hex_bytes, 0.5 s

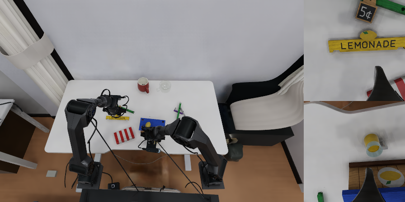R 2 1006 348, 5 97 25, -99 1 16, 51. L -239 981 503, 2 99 16, 100 -1 -7, 29. Camera 1090, -1 85 52, 100 1 0

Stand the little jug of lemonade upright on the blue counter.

89D79E8927DB7F87747C7800800800800800800B3C
